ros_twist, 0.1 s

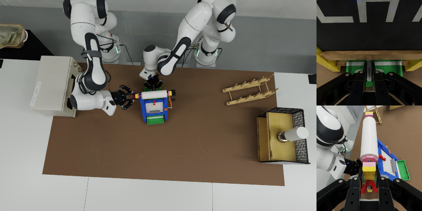R 510 -102 322, -32 73 -60, 93 11 -35, 25. L 380 -9 57, 46 6 -89, 12 -99 -1, 10. Camera 875 42 1449, -27 -1 -96, -4 100 0

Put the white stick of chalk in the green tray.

right_twist: {linear: {x: 0.000, y: 0.000, z: 0.000}, angular: {x: 0.00, y: 0.00, z: 0.00}}
right_gripper: {position: 0.000}
left_twist: {linear: {x: 0.000, y: 0.000, z: 0.000}, angular: {x: 0.00, y: 0.00, z: 0.00}}
left_gripper: {position: 0.000}
